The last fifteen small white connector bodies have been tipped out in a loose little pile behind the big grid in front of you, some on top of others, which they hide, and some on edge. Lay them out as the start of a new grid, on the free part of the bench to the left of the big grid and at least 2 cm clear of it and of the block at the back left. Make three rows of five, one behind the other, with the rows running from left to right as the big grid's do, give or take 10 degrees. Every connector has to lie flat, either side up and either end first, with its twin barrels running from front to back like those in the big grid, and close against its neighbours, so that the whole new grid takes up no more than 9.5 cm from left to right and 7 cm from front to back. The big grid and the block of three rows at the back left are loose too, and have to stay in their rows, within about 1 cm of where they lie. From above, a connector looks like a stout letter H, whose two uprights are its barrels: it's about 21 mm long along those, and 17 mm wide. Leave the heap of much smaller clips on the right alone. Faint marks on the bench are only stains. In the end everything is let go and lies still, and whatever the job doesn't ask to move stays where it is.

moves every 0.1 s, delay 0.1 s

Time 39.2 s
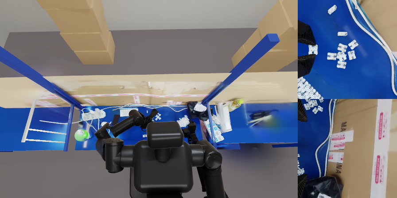C570 R563806313486559579598501517095e581731183 L496841313526594523568499427019e415750268

L451499450500536501500
L454499449501536501500
L463504449500532501500
L471509451499528501500
L485510465499520500500
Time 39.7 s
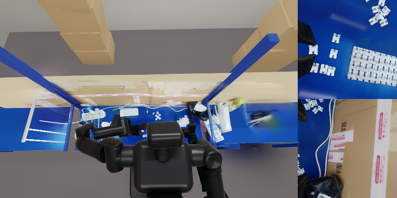C570 R563806313486559579598501517095e581731183 L476842289534594505514501401019e393732266

L493509475499513500500e496498494
L498505490500507500500e499502495
L498503494
hold
hold
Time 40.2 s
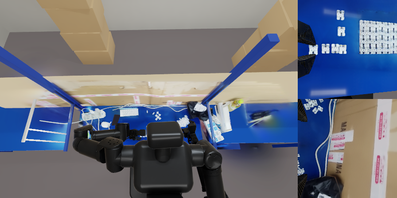C570 R563806313486559579598501517095e581731183 L475844282534594500502499400019e391730264

hold
L502503501
L505506501501499500500
L506507501
L505508499
L505505500
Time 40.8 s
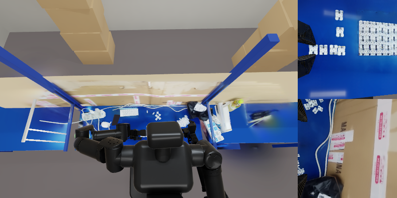C570 R563806313486559579598501517095e581731183 L476847283534594501503501400019e393732265

L507501499
L506500499
L505500499
L503499500499499500514
L502499500499499500506
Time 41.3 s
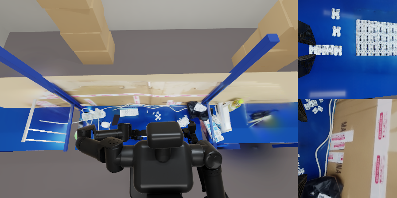C570 R563806313486559579598501517095e581731183 L478848283534594501503500400021e394733265

L501490500
L501481499
L502476508501495500500
L503476516501490500500
L513485530500480499500
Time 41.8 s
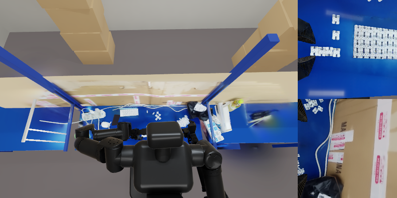C570 R563806313486559579598501517095e581731183 L478840286533594504511500401025e396735265

L522495541500472499500
L535499551501466499500
L542499554500461499500e557559486
L549499552500460499500e574562479
L550501546499458498500
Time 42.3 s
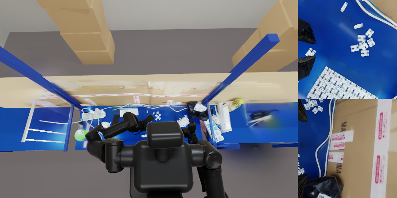C570 R563806313486559579598501517095e581731183 L494838312523594525568503427025e415751262

L548502535498463497500
L544502526498467498500
L534501512498476498500
L525501501498485498500e525504497
L509502499499493500500e506500502
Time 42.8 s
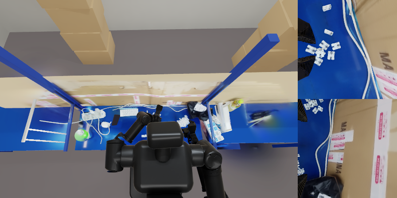C570 R563806313486559579598501517095e581731183 L513838324510594533596500471025e445765256

L504500499
hold
L502499501
L502499501
hold
hold
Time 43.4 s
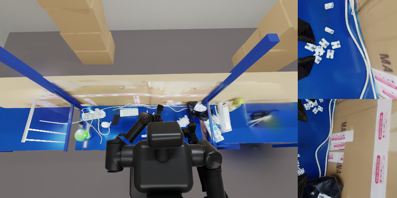C570 R563806313486559579598501517095e581731183 L514838324510594533596500471025e446765257

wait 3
L501507502
L502513504
L501517506
L501519508e495496514
L500513505e493496514
L496506503
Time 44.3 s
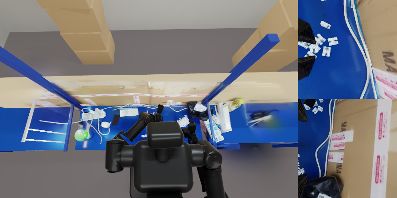C570 R563806313486559579598501517095e581731183 L516845327511594533596499471025e446764260

L496504500500500501488
L496503499500500501488
L495497497500501501490
L495490496499501500495e489497505
L488488495499507500500e477494509
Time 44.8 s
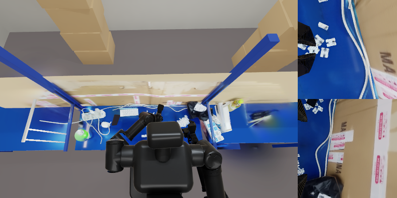C570 R563806313486559579598501517095e581731183 L515843326511594532596499471014e442763262

L480488499501513501500
L468493488501520501500
L462497478501525500500
L451500468502530501500
L450499460502534501500
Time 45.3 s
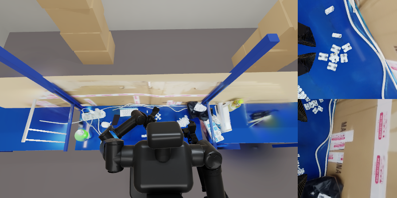C570 R563806313486559579598501517095e581731183 L500841317524594526577498437014e421754265

L449499454501536502500
L451498451501536502500
L456500452500534501500
L461502451499532501500
L472506459500526501500
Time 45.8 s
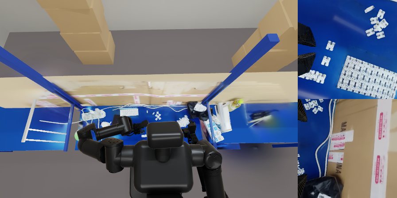C570 R563806313486559579598501517095e581731183 L477841293534594509524500403014e395735265

L481510464500521501500
L491509477499514500500
L495507487499507501500
L498503498e500502495
Le500502495
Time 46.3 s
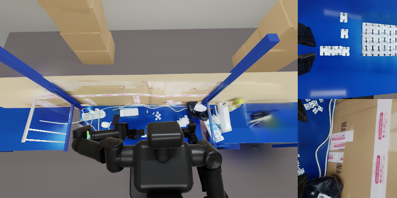C570 R563806313486559579598501517095e581731183 L472845283534594501502500400014e390729263

hold
hold
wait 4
L500494500
L500488499
L500486508500499499515
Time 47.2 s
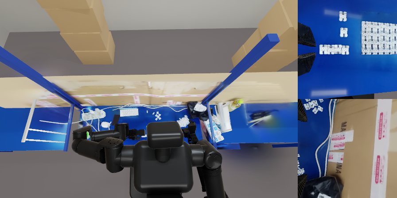C570 R563806313486559579598501517095e581731183 L473842283534594500502500400014e391729263

L500486516500498499515
L509491531501497500511
L519496540501496500500
L533498551501495500500
L539500556501494500500
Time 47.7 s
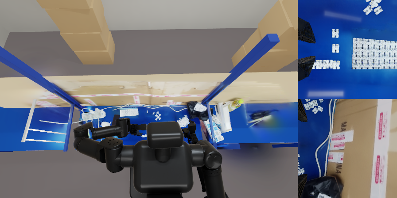C570 R563806313486559579598501517095e581731183 L480839297534594501508499400027e396733269

L547498556502494499500
L547499552501494500500e546527526
L545499542500495500500e545524521
L541499533500495500500
L528501517500496500500
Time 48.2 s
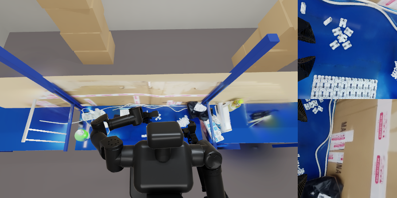C570 R563806313486559579598501517095e581731183 L503839320533594505517499401027e415744281

L520499509
L507501502
L502501500
L498501501
L498501501
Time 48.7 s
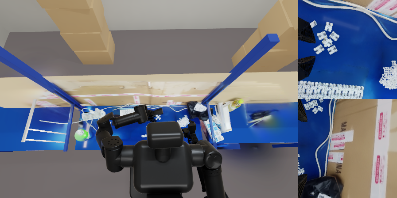C570 R563806313486559579598501517095e581731183 L508839322534594506519500402027e423748282

L498501501
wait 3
L501500501500494500500
L502501502500489500500
L507500499499481499500
L508500499499474499500
L512500498499468498500
L513500498499464498500
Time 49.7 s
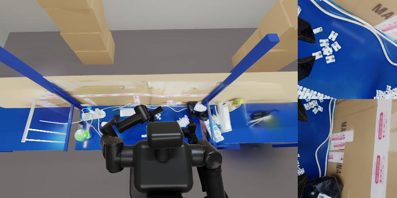C570 R563806313486559579598501517095e581731183 L509838326527594521555503417027e434757271

L513501495498463497500
L511503495497463497500
L508508496497469498500e547506465
L509512497497474498500e518501488
L503518504499484500500
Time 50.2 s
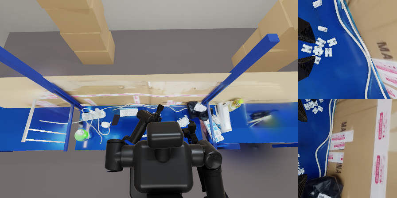C570 R563806313486559579598501517095e581731183 L514840326513594532593500462027e456766251

L502522507499493500500
L503513505
L502505502e491499511
L501501502501500500485e487499511
L497501503501501502485
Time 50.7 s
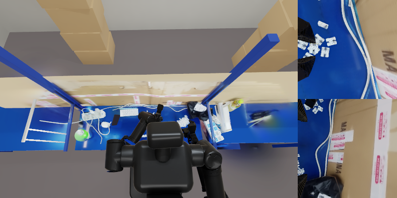C570 R563806313486559579598501517095e581731183 L514846328511594532595499469025e455766253

L500493501500501501489
L500486499500501500494
L492484499501506499494e474498510
L483488496500512499494e458495516
L464494491502519502504
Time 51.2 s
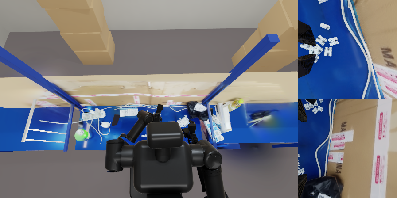C570 R563806313486559579598501517095e581731183 L511842326514594530592499460019e444763256

L463496479502525500500
L455499465501530501500
L451499460502533502500
L452499455502535501500
L453499449501536501500
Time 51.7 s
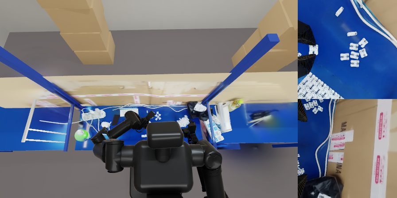C570 R563806313486559579598501517095e581731183 L490841308529594520558499418019e411750261

L457500449500534501500
L462501450499531501500
L473506458500526501500
L482511463500522501500
L493509475499514500500
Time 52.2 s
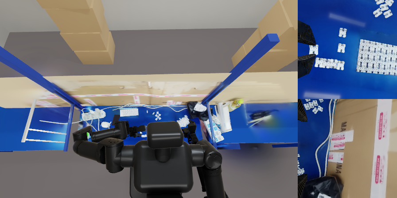C570 R563806313486559579598501517095e581731183 L474843286534594504508501400019e391731261

L496507486499506500500
L500503496
L500501497
hold
hold
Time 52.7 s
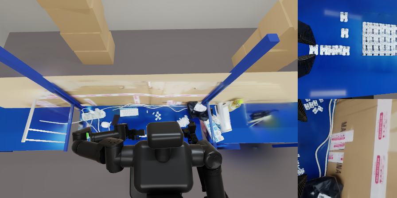C570 R563806313486559579598501517095e581731183 L473845283534594501503500400019e390730261

L501503499
L501506499500501500500
L502507499
L503507498
L504505498
L505502499
